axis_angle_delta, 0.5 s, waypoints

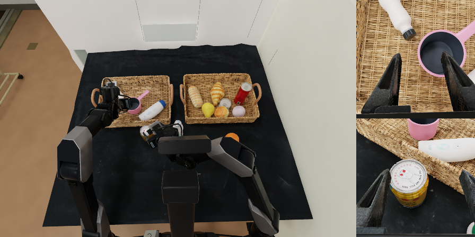R 384 112 127, 76 53 -38, 57 -82 0, 82. L 539 265 134, 72 6 -69, 8 -100 0, 50. Camera 50 9 884, 45 -2 -89, -5 -100 -1

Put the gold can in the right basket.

right position: -0.6 2.2 -2.0; rotation: 0.60 -0.27 0.75 0.4; gripper: 8.3
left position: 0.0 0.0 0.0; gripper: 5.0
